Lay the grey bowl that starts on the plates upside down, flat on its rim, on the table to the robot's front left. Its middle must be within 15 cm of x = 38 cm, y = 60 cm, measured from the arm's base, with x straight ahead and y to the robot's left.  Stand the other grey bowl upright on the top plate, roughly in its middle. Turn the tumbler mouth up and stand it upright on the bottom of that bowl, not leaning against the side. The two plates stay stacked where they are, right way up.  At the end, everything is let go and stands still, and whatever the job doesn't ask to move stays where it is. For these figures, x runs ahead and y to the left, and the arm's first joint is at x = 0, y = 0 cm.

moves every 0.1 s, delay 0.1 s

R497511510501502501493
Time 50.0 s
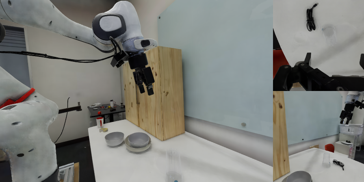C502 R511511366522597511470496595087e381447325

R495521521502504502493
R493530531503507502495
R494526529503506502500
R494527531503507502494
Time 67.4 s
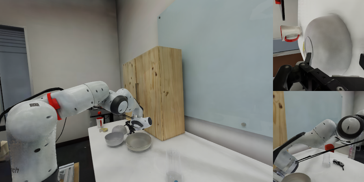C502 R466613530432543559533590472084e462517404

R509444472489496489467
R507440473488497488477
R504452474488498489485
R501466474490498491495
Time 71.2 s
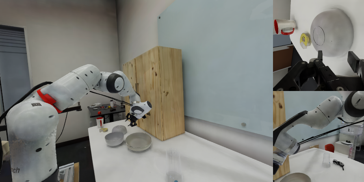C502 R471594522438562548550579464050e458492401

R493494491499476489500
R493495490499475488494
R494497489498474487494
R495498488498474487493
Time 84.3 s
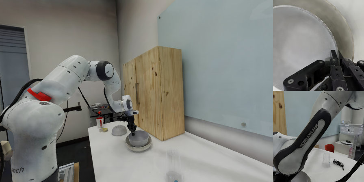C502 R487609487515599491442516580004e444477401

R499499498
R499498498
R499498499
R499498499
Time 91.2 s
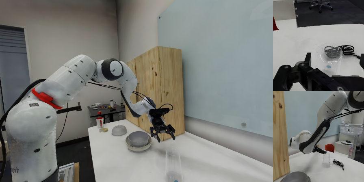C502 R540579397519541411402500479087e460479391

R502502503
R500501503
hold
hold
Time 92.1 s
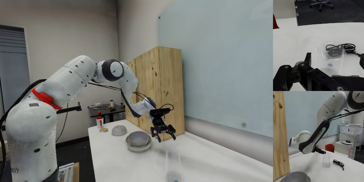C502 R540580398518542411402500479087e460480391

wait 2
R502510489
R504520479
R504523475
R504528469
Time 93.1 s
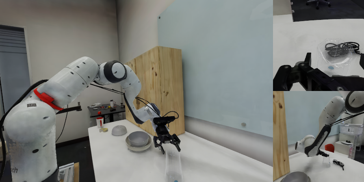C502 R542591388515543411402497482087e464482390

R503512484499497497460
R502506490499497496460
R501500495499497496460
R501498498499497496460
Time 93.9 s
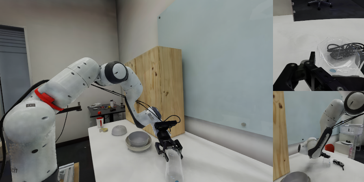C502 R544596382517542411402498480074e466484389

R497499500
R498499501
R498484501507498504490
R499470502514496508490
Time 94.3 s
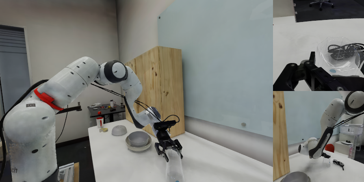C502 R544596382519542411402500479074e465481388

R500470503520495511490
R501472500523495514490
R499483498525495516490
R498493498525495517490
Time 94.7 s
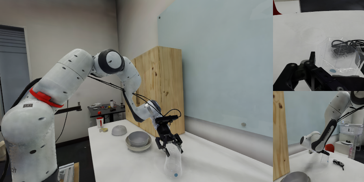C502 R546590384521559422404498473074e463471380

R497500499524494517490
R498503502524494516490
R499504504524493516490
R500505504524493515490
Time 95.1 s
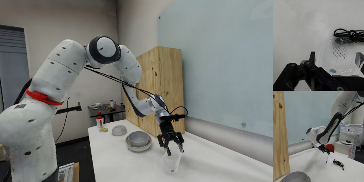C502 R546591385515579441406493466074e461463369

R501506504524493515490
R502508504524492515490
R503510505524492515490
R504512506524492514490
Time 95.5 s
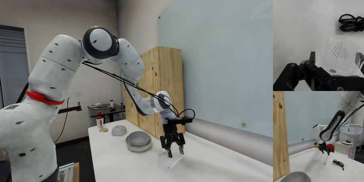C502 R547595386507593463410490458074e462460361

R505515506524492514490
R506518507525492514490
R507523508525491514490
R509528509526491514490
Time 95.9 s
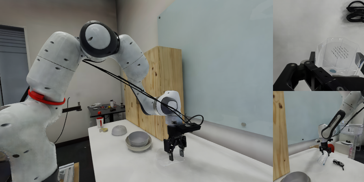C502 R547598387496599485414490450074e466461353

R511531511526491514490
R514532513527492513490
R516531515528492513490
R517530515528492513490
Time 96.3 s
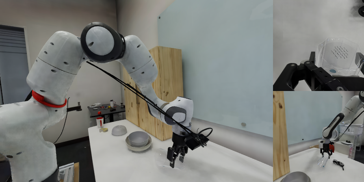C502 R546605387486599505418491443074e472465345

R515522513522494510490
R513519512518495509490
R510515512514495508490
R508511513513495508490
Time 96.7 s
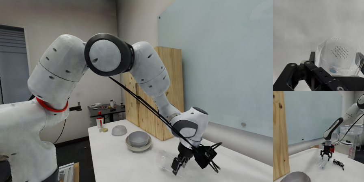C502 R548614388477594524422496438074e480475336

R507509512512496507490
R507508510511496507490
R506509507511496506490
R506509507511496506490
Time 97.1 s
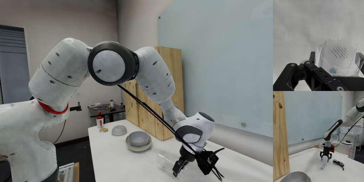C502 R549617390473592530423498436074e483480333

R506510506511497506490
R505507506509497505490
R505505506507497505490
R504502506506497504490
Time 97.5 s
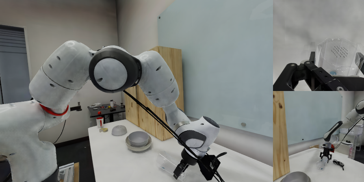C502 R549620390470590533424499435074e485484332

R504501506506498504490
R504501505506498503490
R504501505505498503490
R504501504505498503490
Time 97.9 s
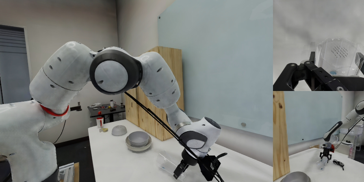C502 R549620391469588535424499435074e485485331

R504501502503499502490
R504501501
R503501500
hold
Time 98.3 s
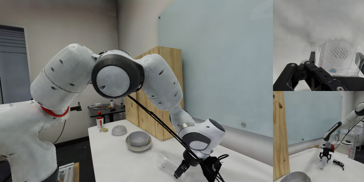C502 R550620392466586537425500434074e486487331

hold
hold
hold
R499501499500500499514
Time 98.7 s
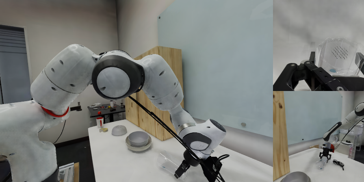C502 R551620392466586538425500434074e486488331

R499501499500500499513
R499501499500500499513
R500500499499500499507
R501499499
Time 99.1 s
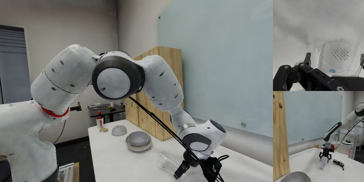C502 R550621392466586538425500433087e486488331

R502498499
R501498499
R500497499
R499497499
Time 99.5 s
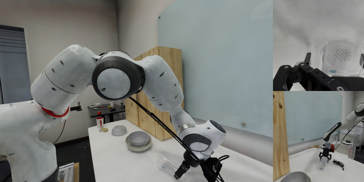C502 R551621392467586538425500434087e487488331

R498498499
R498498499
R498497500494500495500
R498496500488500490500
R496496501483500487500
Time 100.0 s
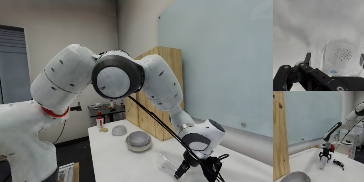C502 R551621392469588537425502434087e486487332

R494494501479500485500
R493493499478501484500
R494493498478501484500
R494493496479502484500
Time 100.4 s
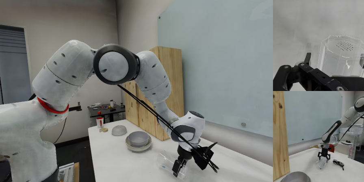C502 R551620394483596520426502432087e482479341

R495493495479502484500
R495494496479503483500
R494495497480503483500
R494495499480503483500
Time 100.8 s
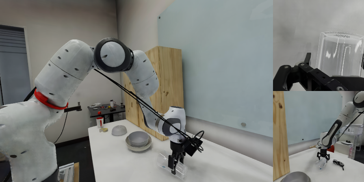C502 R550619395498600502427500432087e477473352

R494495500481502483500
R495496501481502483500
R496496501481502483500
R498498500487503487500
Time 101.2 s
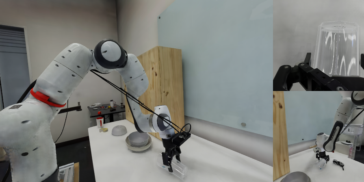C502 R547617396517597480427499432087e468470369

R499498500487503487500
R501499498485503486500
R503500494487502489500
R503502495490502493500
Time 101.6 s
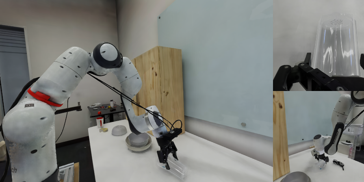C502 R546616398528591471427501432087e462469378

R505503494494502496500
R508503491495503497500
R509503490496503497500
R508503492496502498500
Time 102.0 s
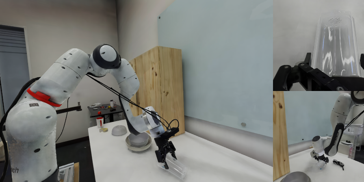C502 R545616398532588466426501432087e460470382

R507503496497501498500
R505503500
R504502502
R503501502
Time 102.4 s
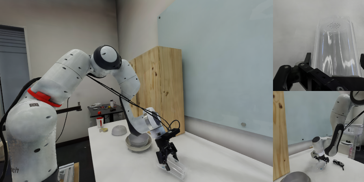C502 R546616396533587463425500433087e460471383

R502500501
hold
hold
hold
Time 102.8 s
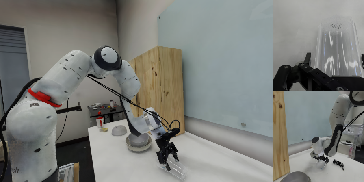C502 R547617397534586463425500433087e460472384

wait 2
R499500500500500501460
R499500500500500501460
R499500500500500501460
R499500500500500501460
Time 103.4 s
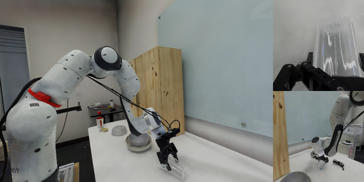C502 R547616397534586463425500433081e460472384

R499500500500500501460
R499500500500500501460
R499500500
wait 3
R498478502505500504490
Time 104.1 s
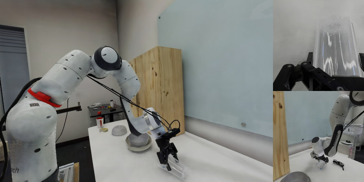C502 R547616396534586462425500433081e460472384

R497455503509500508490
R491442512515500512490
R484434519518499513490
R474442526519499514490
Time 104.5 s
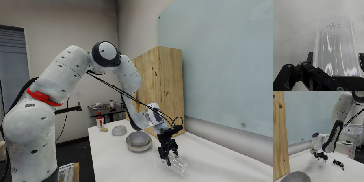C502 R547609399526592470425499434081e460467377

R466453530518498514490
R466468528515498512490
R467475529514498512490
R468477529515499512490
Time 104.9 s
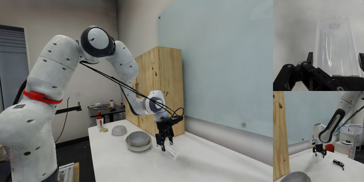C502 R541596409513598488426501433081e457458366

R473478525514500511490
R474476526514500511490
R474475527515500511490
R477477525513499510490
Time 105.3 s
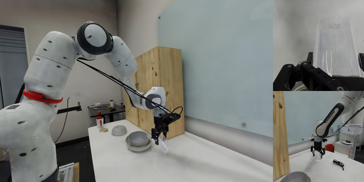C502 R533591419499600503426502433081e456455362

R477477527514499510490
R476478529514500511490
R479480527513500510490
R480482529514500511490
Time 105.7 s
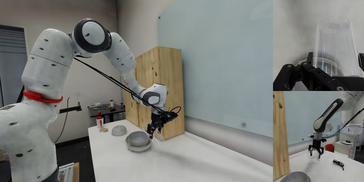C502 R526586428489598516427503432081e455454359

R479483532515500511490
R482486529513500510490
R481489531514500511490
R480491534515500512490
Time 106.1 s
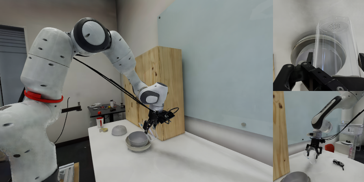C502 R517581438476592531427504432081e455454358

R484495532514501511490
R484498534514501512490
R483499536515501513490
R484500533514501512490
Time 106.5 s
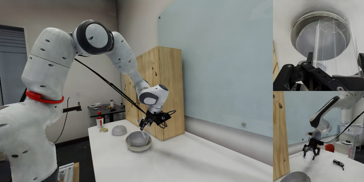C502 R510579448466583544427505432081e458455357

R484501535514500512490
R482502537515500513490
R485502533513501512490
R486511533513501512490
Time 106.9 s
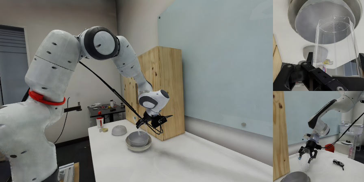C502 R503578458457573553427506432081e462459357

R486519533513501512490
R491518525510501509490
R496529519508501507490
R500537515506502506490
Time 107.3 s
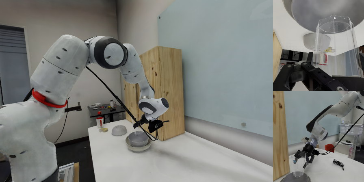C502 R497581468448559562427507432081e470466357

R502540512505502505490
R504542510503502504490
R506540508502502502490
R508536506
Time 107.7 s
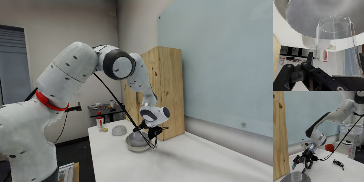C502 R495590471445552565427507432081e477475358

R508533504
R507529503498502499490
R506527501497502499490
R505525500497502498490
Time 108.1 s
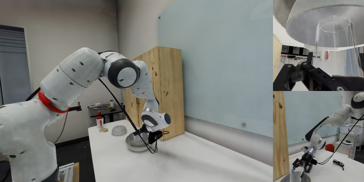C502 R496595472444549567426508433081e481481359

R505525500497502498490
R504525499496501498490
R504526499496501498490e501509512
R504524499496501498490
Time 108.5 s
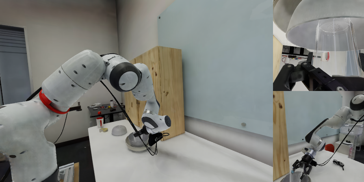C502 R496598473444548568426508433081e482484359

R504522498496501498490
R503519499496501498490
R503517498495501498490
R503516498495501498490
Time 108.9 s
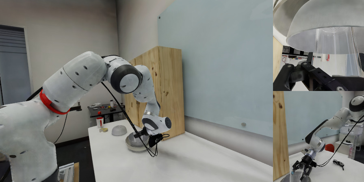C502 R496600473444547568426508433081e483485359

R502515498495501498490
R502513499496501498490
R501509500497501498490
R501504500
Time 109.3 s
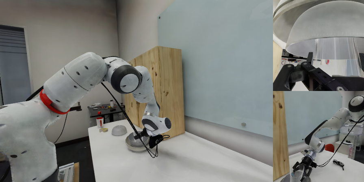C502 R497603473445550567426508433081e483486361

hold
R501499498
R501498498
R500498498
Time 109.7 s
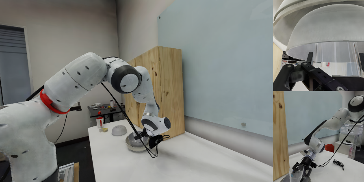C502 R497604473446551566426508433081e482486362

R500498498
R500498498
R500498498
R499498498
R499498498
R499498498
R498499498
R498499499
R497499499
R497499499
R497499499
hold
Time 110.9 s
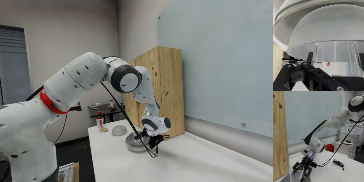C502 R497604473446552566425507434081e482485362

hold
hold
hold
hold
R500500501500500501514
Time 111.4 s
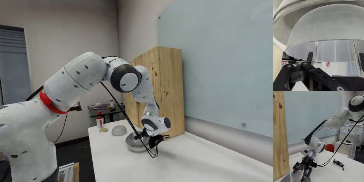C502 R497604472446552566426507434081e482485362

R500500501500500501506
R500500501500500501506
hold
hold
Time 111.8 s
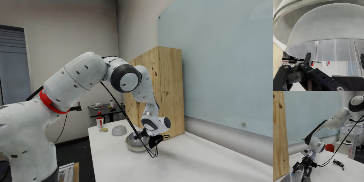C502 R497604473446552566425507434087e482485362

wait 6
R504501495
R509501490
R515497484
R519494479
R524485471
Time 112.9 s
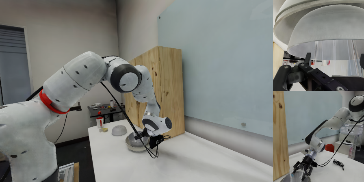C502 R499603471446550567425506434087e482485360

R527476466
R529466461
R530459458498499498500
R527460460498499498500
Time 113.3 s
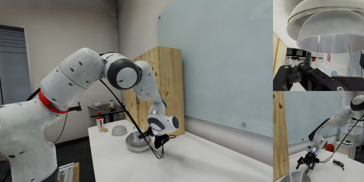C502 R507596462445549568424507435087e482482355

R523463462497498498500
R515473470497498498500
R509482476497498498500
R503491485497498498500
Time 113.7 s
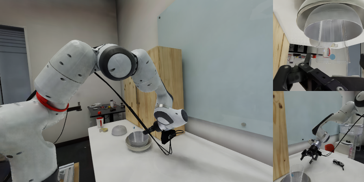C502 R515585453446549568425507435087e479475350

R499498490497499498500
R498502493
R497503493
R498503494
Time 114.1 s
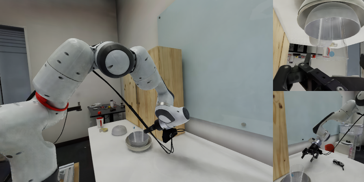C502 R516583452446549568425508435087e478474349

R499502494
R499502494
R500501496
R500501498
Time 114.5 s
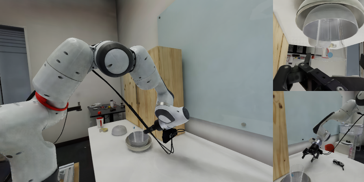C502 R515583450446550567425507434087e478473349

hold
R500502501
R500502502
R501502502
